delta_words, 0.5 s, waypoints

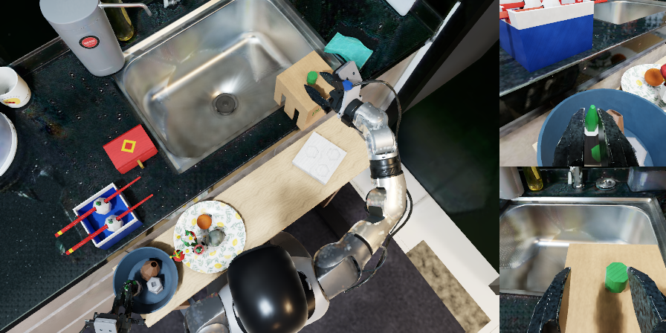R 157 891 498, -64 24 73, 75 2 66, 47. L -296 1058 30, 11 13 99, 99 0 -11, 10. Camera 1070, 0 95 30, 100 0 0

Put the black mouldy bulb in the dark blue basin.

R right 15 up 1 away 15 cw 3 close 1 L right 1 down 9 near 3 tipaway 0 close 10
